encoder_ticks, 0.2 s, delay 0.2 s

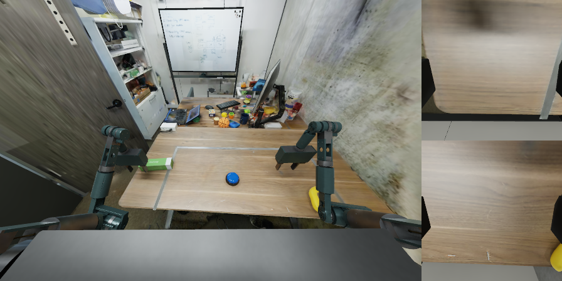R joints -70 73 99 -111 16 134 -4, 472 -417 141, -2 -1 -100, 1 -100 1, 80. L joints -109 -87 103 -114 -9 133 -17, 470 418 132, -2 1 -100, -2 -100 -1, 80. Torso joints 224. Base. Camera 106 0 721, 71 0 -70, 0 -100 -1
1255,2883,3177,783,2226,3576,1999,80,813,1056,3225,750,1944,3558,1858,80,224,0,0,2048

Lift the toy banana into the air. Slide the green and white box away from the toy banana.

1255,2883,3177,783,2226,3576,1999,80,813,1056,3225,750,1944,3557,1858,80,224,19,7,2051
